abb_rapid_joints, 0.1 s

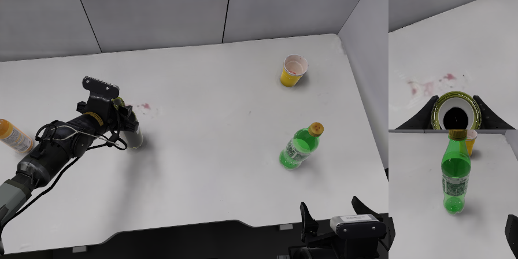R joints 1 0 -28 -1 63 -2, 104 -311 240, 86 0 -51, 1 -100 2, 99. L joints -28 90 -60 0 19 2, 387 115 195, 62 -32 -72, -46 -89 0, 30. Camera 18 -27 925, 38 -3 -93, -9 -100 0
T_ROB_R: MoveAbsJ [0.9,0.3,-27.6,-0.7,63.1,-2.2], vmax, fine, tool0;
T_ROB_R: g_MoveTo 99.2;
T_ROB_L: MoveAbsJ [-28.1,89.7,-59.8,-0.5,19.0,1.6], vmax, fine, tool0;
T_ROB_L: g_MoveTo 29.5;

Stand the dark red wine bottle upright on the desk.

T_ROB_L: MoveAbsJ [-28.2,89.8,-59.4,0.0,19.2,1.1], vmax, fine, tool0;
T_ROB_L: g_MoveTo 0.0;
